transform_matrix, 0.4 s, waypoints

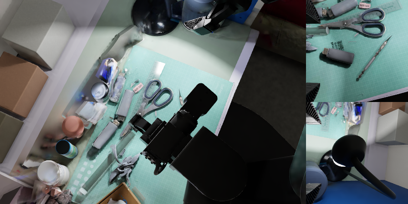R 272 -243 200, 57 4 -82, 12 -99 4, 105. L 224 63 81, 11 -2 -99, -95 29 -11, 105. Camera 197 142 878, 9 -21 -97, -91 -40 0
right matrix: 0.811 0.121 0.573 0.272 0.119 -0.992 0.040 -0.243 0.573 0.036 -0.819 0.200; gripper: 0.105
left matrix: -0.290 -0.951 0.110 0.224 -0.957 0.290 -0.022 0.063 -0.011 -0.111 -0.994 0.081; gripper: 0.105

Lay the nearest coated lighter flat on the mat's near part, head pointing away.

left matrix: -0.501 -0.865 0.000 0.218 -0.865 0.501 -0.007 0.042 0.007 -0.003 -1.000 0.065
